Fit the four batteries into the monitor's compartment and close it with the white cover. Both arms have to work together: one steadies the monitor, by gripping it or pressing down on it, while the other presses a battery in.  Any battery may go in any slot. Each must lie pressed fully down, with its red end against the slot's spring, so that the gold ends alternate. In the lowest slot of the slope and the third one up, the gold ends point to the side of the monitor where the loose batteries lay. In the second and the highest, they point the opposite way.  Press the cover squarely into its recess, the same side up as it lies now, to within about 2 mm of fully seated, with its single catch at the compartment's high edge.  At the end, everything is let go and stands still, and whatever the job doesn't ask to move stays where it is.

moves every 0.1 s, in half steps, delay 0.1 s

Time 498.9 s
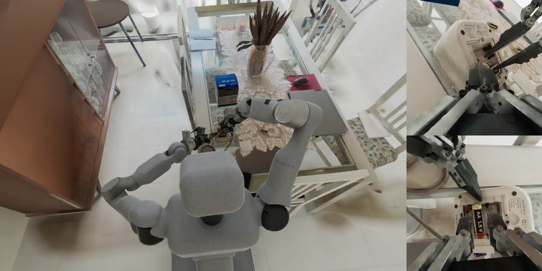C558 R514771424461591513488481597020e572639355 L512772424570537562571454447000e385749324

R511498483526508492500 L494490501
R508500481518504493500e513484477 L496492502
R506500492510502497500e514496488 L499492502
R499498492 L499492502
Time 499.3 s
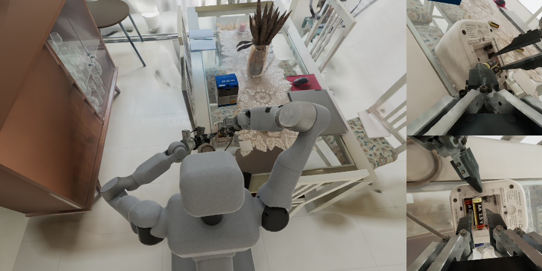C558 R517771423466589531491464593020e573633349 L511772424569538561572454448000e385749324

L499494502
L502496501
L503496500
L503496500
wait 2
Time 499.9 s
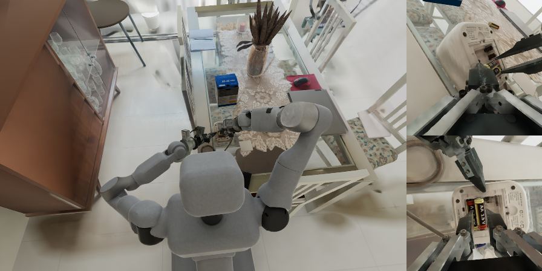C558 R516770422466589532491464593020e573633348 L511771425569538562572455448000e385748324

hold
hold
R500504503500500500487 L500512500
R500506503500500500487 L500524500
R502508504500500500492 L497526500
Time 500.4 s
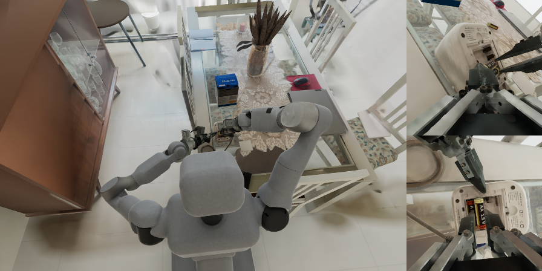C558 R517770422466588532491464593011e574633349 L511771425569537562572454447000e385749324

R502510504 L497518500
R502514507 L494516501
R501520506 L494516501
R501522506 L494516501
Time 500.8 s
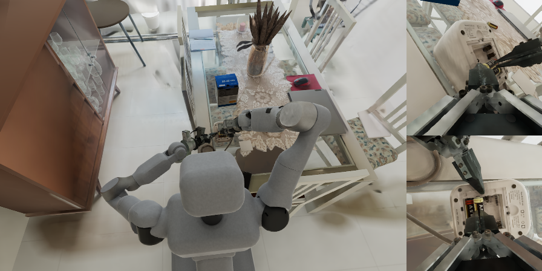C558 R517772423466588532491463593005e573635350 L512772425570537561571454447000e385749324

R501522506 L493516499
R499516502 L493514499
R498510499e507510508 L494514501
R498502496e509504502 L494502501
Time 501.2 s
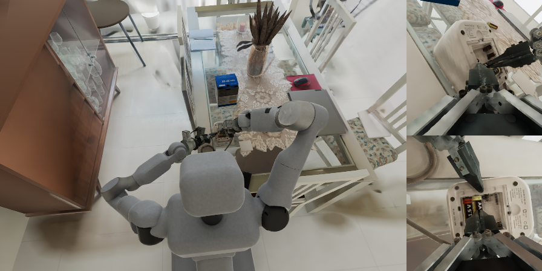C558 R517774425466588532492463592005e573636352 L512772425570537562571454447000e385749324

R499496494 L494490501
R499498494 L494490501
L496490502
L498492503
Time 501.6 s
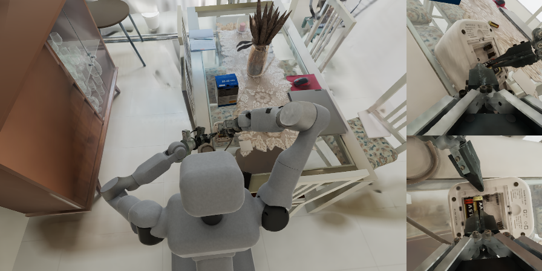C558 R517774424466588532491463593005e574636351 L512772424569538561572454448000e385749324

L499492502
L499492502
L498492503
L499492502
L502494501
L503496500
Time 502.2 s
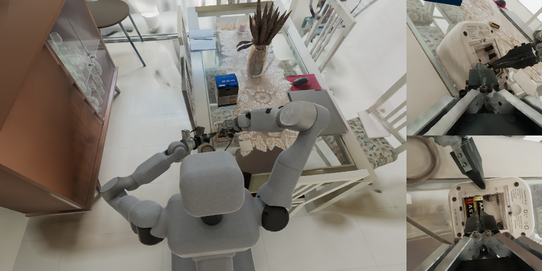C558 R517774424466588532491463593005e574636351 L511771425569538562572455448000e385748324

L503496500
L503496500
L503496500
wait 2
R502484497
R506466492
R534458519500506497500
R561462545496510495500
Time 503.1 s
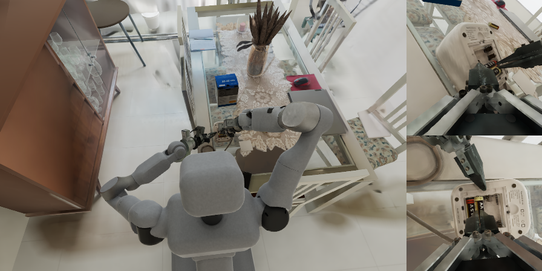C558 R518771423466589531491465593005e575635349 L511771425569538562572455448000e385748324

R588476579493520489506
R602488600488528486506
R608498606486532482513
R606500608486534479510
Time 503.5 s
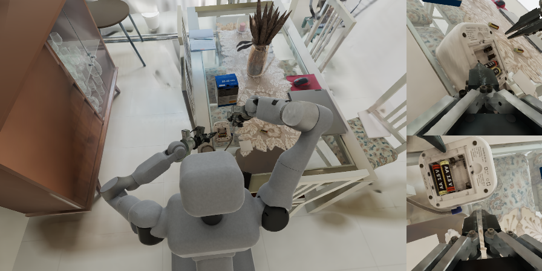C558 R535767436478594527504473596010e574636351 L511771425569538562572455448000e385748324

R604508604486534479516
R603514605485534481511
R601528598486530482509
R596534598491526483500
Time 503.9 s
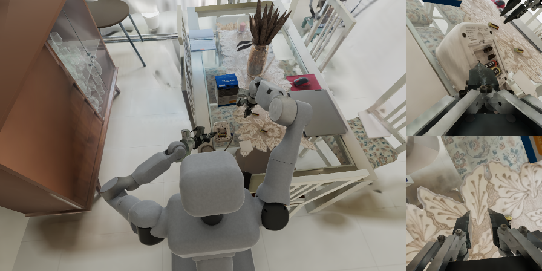C558 R556768455496598517525484596026e567647363 L511771425569538562572455448000e385748324

R570530570494518488500e491590554
R545522550498510493500e501568534
R516510525
R507504511
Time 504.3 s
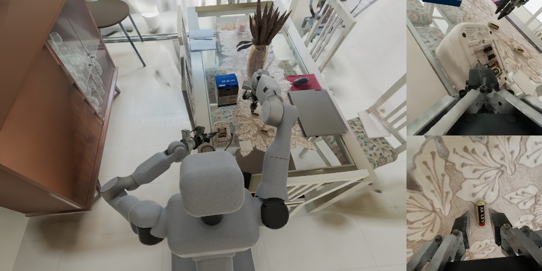C558 R568773467505599513534487593029e564662373 L511771425569538562572455448000e385748324

hold
hold
R503516502501502498495
R504530501501504498495
R504542498500502500495
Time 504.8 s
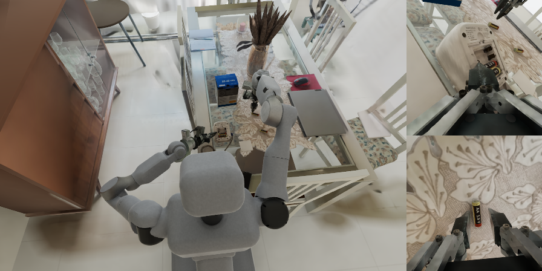C558 R569775468505599513535486592027e564664374 L511771425569538562572455448000e385748324

R504544501
R503536502
R500526503
R499514504500500500484
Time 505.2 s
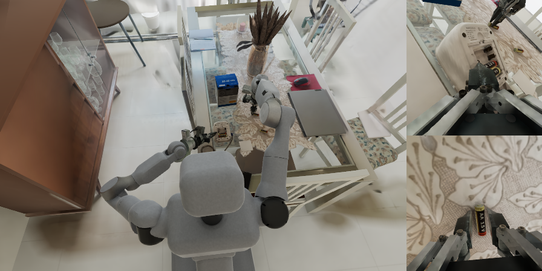C558 R570782467505599513536486592024e565668375 L511771425569538562572455448000e385748324

R500506503500500500484
R499502502500500500489e510506500
R499500502500500500495e510504500
R497500500500500503495
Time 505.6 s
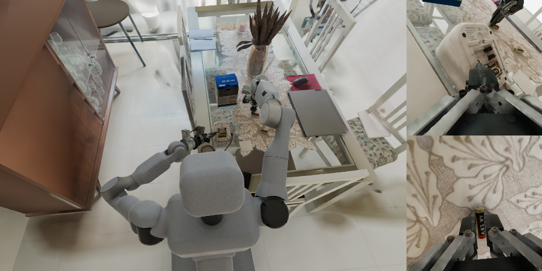C558 R570783468506599513536486592014e565669376 L511771425569538562572455448000e385748324

R499500502500500500495
hold
hold
R497486498
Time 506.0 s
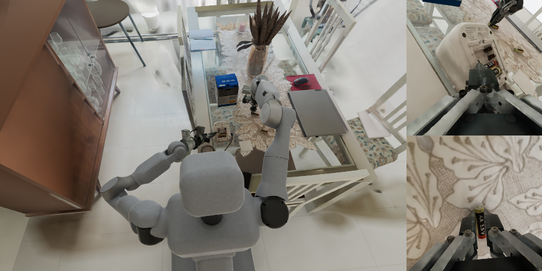C558 R570783468505599513536486592014e566669375 L511771425569538562572455448000e385748324

R492470494
R480438487506496502490
R470414480512494504490
R453416463521488509504
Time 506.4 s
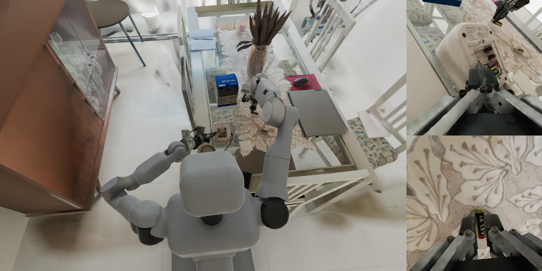C558 R567776466505599515535484592014e567662372 L511771425569538562572455448000e385748324

R435430450529482512500
R412458424531478516490
R404474415537474518490
R397486405538470519504
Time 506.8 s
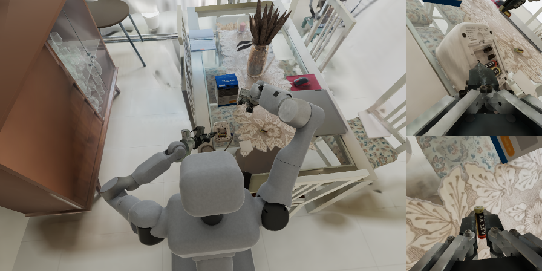C558 R554764458494592538525465590013e577643357 L511771425569538562572455448000e385748324

R395488401540470521500
R394492402538472519490
R396496402537474518490
R401506413530478513504
